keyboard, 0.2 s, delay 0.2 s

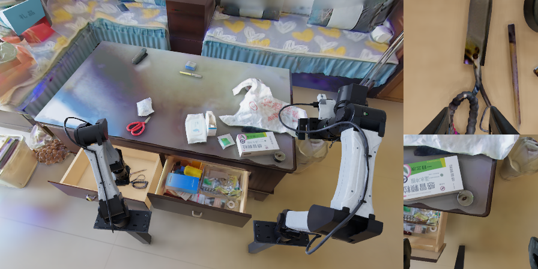R 393 588 418, 4 88 47, 100 -2 -5, 98. L -389 1114 453, -11 99 9, -15 -10 98, 32. Camera 1217, 2 82 57, 100 -3 0

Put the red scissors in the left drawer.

L> d1 r51 s10 k1 l1
